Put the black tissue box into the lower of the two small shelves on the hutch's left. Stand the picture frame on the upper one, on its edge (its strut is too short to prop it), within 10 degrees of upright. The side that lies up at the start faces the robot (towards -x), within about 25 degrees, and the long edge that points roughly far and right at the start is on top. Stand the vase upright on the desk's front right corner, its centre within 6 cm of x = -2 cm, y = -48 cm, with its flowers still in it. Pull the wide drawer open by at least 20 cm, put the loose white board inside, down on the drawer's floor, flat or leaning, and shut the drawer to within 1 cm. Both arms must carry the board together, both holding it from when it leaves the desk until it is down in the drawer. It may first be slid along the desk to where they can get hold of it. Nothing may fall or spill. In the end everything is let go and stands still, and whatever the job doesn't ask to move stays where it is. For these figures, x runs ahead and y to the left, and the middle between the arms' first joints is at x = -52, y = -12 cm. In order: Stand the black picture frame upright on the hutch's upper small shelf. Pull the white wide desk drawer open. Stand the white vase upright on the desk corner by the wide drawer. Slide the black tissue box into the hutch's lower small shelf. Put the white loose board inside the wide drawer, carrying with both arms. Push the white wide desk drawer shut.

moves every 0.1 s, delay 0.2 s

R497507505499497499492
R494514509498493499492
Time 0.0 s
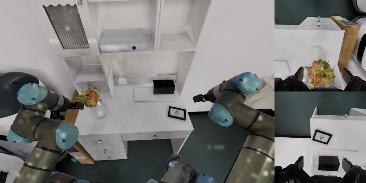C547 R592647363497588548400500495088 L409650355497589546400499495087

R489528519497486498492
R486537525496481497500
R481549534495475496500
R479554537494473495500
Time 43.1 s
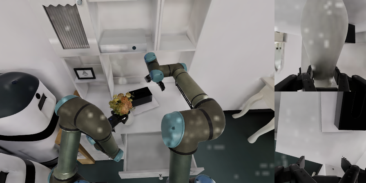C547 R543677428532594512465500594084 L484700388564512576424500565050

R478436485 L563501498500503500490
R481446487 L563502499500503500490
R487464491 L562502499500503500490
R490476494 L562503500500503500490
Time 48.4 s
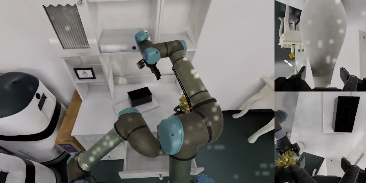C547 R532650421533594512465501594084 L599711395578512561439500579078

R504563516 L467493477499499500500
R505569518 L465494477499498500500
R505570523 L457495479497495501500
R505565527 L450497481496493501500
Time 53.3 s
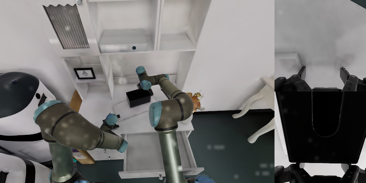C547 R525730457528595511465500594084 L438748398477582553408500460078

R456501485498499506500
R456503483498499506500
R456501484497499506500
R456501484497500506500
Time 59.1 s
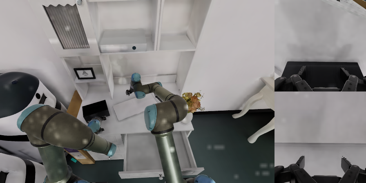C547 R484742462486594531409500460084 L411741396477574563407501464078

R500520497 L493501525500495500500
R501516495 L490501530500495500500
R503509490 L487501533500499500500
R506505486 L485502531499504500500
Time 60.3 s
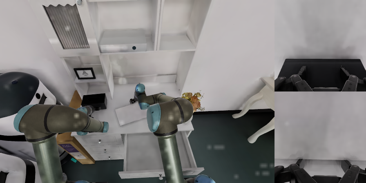C547 R496750442489594532406500467084 L396741426496574567400500494078

R519499468501509500500 L500502542
R519500468500509500500 L500502543
R518499467500509500500 L500502543
R517500466500509500500 L500502543
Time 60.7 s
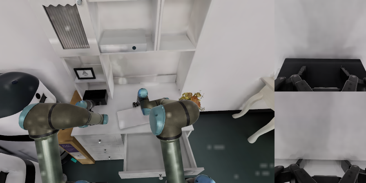C547 R504750430492594533402500478084 L395740441498574567400500496078

R515500465500509500500 L500502542
R514500465500509500500 L500502541
R512499465500508500500 L500502533
R510499464500507500500 L500502525
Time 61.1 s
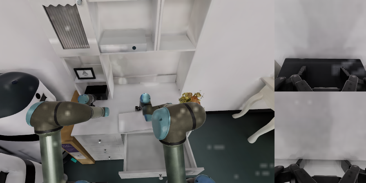C547 R510750418496594534401500490084 L395740457498574567400500496078

R507500470500504500500 L501498505
R504500476 L503494489
R501491489 L506485467
R500482496 L509478458
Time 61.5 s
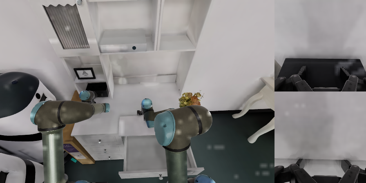C547 R514750406498594534400500496084 L395739459498574567400500496078

R501472499501498497500 L514473444500502502500
R502469495501494494500 L517472438500504504500
R504475485501487488500 L526477433500510508500
R506483477500482484500 L532483434500514512500
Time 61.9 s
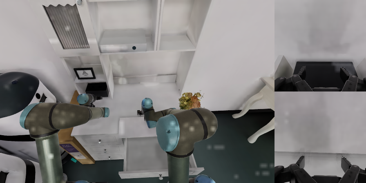C547 R514742405501594535400503493084 L400731441497574567400498498078

R508491467500477480500 L541491435500519517500
R509492463501474478500 L545494435500521520500
R510493461501472476500 L549499436500525522500
R510492462501472476500 L550500436500526523500
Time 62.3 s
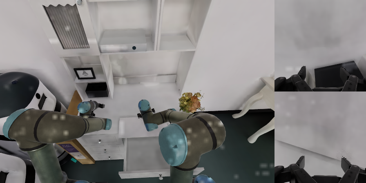C547 R518737394513592537409526467084 L414727417497574567404479520078

R510492462501473476500 L551501436500527524500
R509492462501473477500 L552501435500526524500
R509493462501473477500 L552501435500527524500
R509493463501473477500 L552502435500527524500
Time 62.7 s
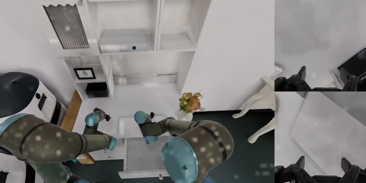C547 R522734380525585546438551440084 L433727394497574567427453549078

R509498464501474477500 L551502437500526523500
R508502466501476478500 L550503439500525523500
R505516472500480482500 L545511450500522520500
R503526477500483485500 L541518459500520517500
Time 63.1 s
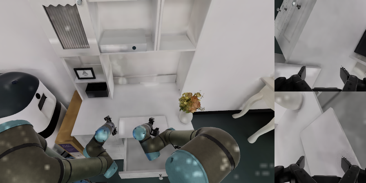C547 R526733365532574559482566427084 L455728368497574567469436570078

R501529485500488489500 L534529473500514512500
R500525490500491492500 L530534481500511510500
R500514496500496497500 L521532490500507507500
R500506498 L516524494500506505500
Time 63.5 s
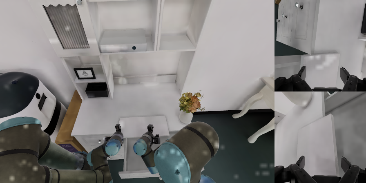C547 R527742360532570564502567426084 L468738359498574567492433574078

L507512497500503503500
L503505499
hold
hold
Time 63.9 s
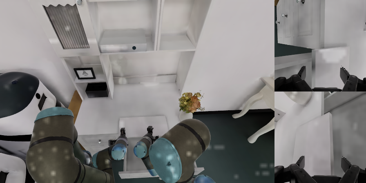C547 R527743360532570564502567426084 L471743358498575567498433574078

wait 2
R503503505500500500494 L503503504
R506506510500499500494 L506506509500499500500
R506512515500499500494 L506512513
R502516515 L503515515
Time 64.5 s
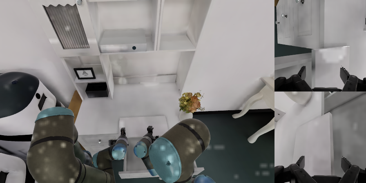C547 R527744362531570564503567426078 L472744359497574567498433574078

R500516514 L500516513
R500514513 L500514512
R501508508 L500509506
R500504503 L500504503
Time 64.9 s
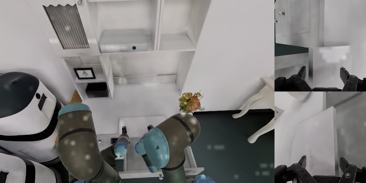C547 R528749367531570565503567426078 L472749364497574567497433574078

hold
hold
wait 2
R501500500500500499460 L500500500500500500460
R501500500500500499460 L500500500500500500460
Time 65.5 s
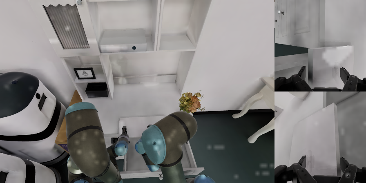C547 R528750367531570564503567426078 L472750365497574567497433574078

R500501500500500500460 L500500500500500500460
R500501500500500500460 L500500500500500500460
R500501500499500500460 L500500500500500500460
R500501500499500500460 L500500500500500500460
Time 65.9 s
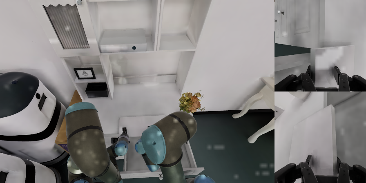C547 R528750368531569565503567426054 L472750365497574567497433574052

R500501500499500500460 L500500500500500500460
hold
hold
hold
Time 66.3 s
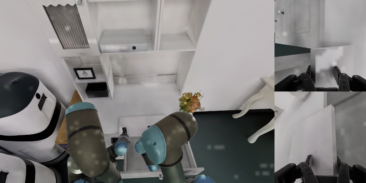C547 R528749368531570564503567426054 L472750365497574567497433574051

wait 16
R500496499 L500495499
R500491498 L500490499
R500485498 L500484499
R500484499500500500460 L500483499500500499460
R500482500500500500460 L501481500501500499460
R500481501500500500460 L501481501501500499460
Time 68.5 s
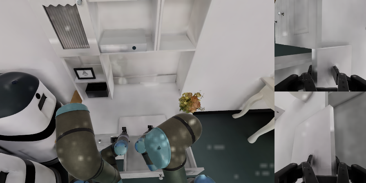C547 R528745367531570564503567426046 L472745365497575566497433575043

R500479503500500500460 L501479504501500500460
R500478505501500500460 L501477505500500500461
R500476507501500500461 L500475507500500500463
R500475509500500500464 L500474509500500499466
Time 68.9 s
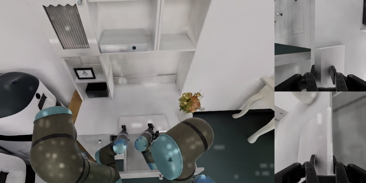C547 R528737368531570564503567426035 L472737366497574567497433574033

R501473512500500500467 L500473512500500499468
R501472514500500500470 L500472514500500500471
R501470518500500500472 L500470518500500500473
R500468522499500500475 L500468522499500500475
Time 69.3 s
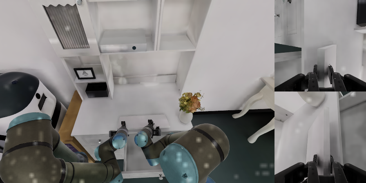C547 R528728372531570564503567426024 L472728370497575566497433575023

R502470511498500500478 L502470512498500500478
R504472498498500500481 L504472499498500500481
R509477477497501500484 L509477477498500499483
R512479466497501500484 L512478466497500499483
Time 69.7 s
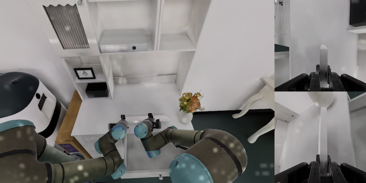C547 R528717375531572562503565424016 L473717372497577564497436576016

R515485458496501500484 L515484458496500499483
R516489458496500500490 L515488459496500500490
R518494459496500500490 L517494460496500500490
R518496459496500499490 L518496460496500500490
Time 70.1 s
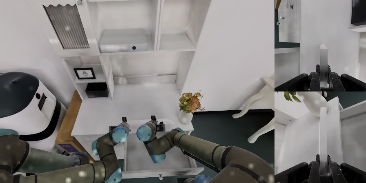C547 R533713362532575558503561421016 L477713359497580561497439579016

R518498460496500499490 L518498461496500499490
R518498461495501500490 L518498461496500499490
R518504468497500500490 L518504469497500499490
R517511475498501500490 L517510475498500500490
